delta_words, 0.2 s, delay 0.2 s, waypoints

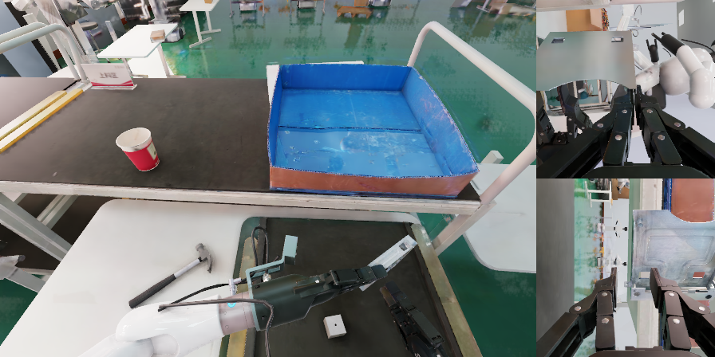R 248 545 175, -31 -5 95, -2 -100 -6, 33. L 191 439 173, 97 -4 23, -3 -100 -6, 2. Camera 696, -2 72 69, 100 3 0

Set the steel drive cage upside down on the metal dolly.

R right 23 up 2 near 21 cw 1 tipright 1 open 7 L right 0 tipaway 0 close 2
